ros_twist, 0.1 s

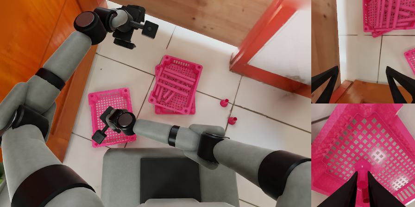R 312 217 43, 2 12 -99, 62 78 11, 17. L 580 107 310, 25 -34 -91, -86 34 -37, 88. Camera 121 57 942, 30 -2 -95, -1 -100 1

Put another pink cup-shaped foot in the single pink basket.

right_twist: {linear: {x: -0.005, y: 0.001, z: -0.008}, angular: {x: 0.00, y: 0.00, z: 0.00}}
right_gripper: {position: 0.000}
left_twist: {linear: {x: 0.000, y: 0.000, z: 0.000}, angular: {x: 0.00, y: 0.00, z: 0.00}}
left_gripper: {position: 0.090}
